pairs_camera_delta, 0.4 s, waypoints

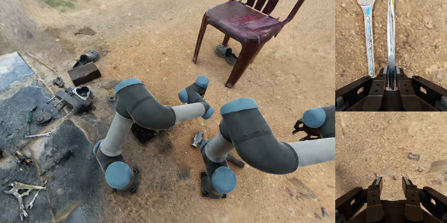R 710 130 881, -3 51 86, 53 74 -42, 36. L 198 -34 1194, -2 50 87, 100 -5 5, 12. Camera 1072, 2 -50 -87

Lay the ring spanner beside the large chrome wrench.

R: position x=+9 y=+7 z=-4 rotation rx=+0.0 ry=-0.1 rz=+0.0 grip=+1 | L: position x=+1 y=+18 z=+27 rotation rx=-0.3 ry=-0.2 rz=+0.3 grip=-11
